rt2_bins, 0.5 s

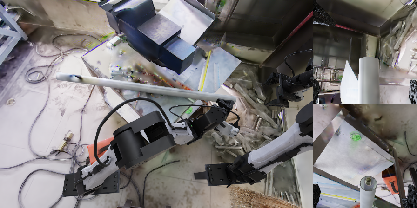R 301 -466 100, 14 28 -95, -98 19 -9, 94. L 247 -288 69, 47 -83 -29, -41 8 -91, 93. Camera -1 54 699, 42 -6 -90, -6 -100 3

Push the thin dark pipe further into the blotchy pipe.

1 128 128 128 128 128 128 0 128 128 128 128 128 128 1
